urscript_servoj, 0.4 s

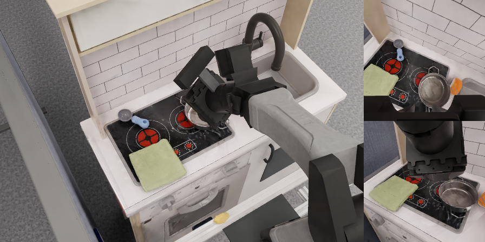R joints -11 77 50 -22 -16 -32, 337 -43 174, 67 14 -73, 38 -91 17, 33. Camera -61 264 893, 47 -28 -83, -51 -86 0
servoj([-0.1956, 1.3501, 0.8738, -0.3779, -0.2735, -0.5580])
rq_move(140)

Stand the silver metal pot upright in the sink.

servoj([-0.2264, 1.4012, 0.8121, -0.3222, -0.3484, -0.6807])
rq_move(147)
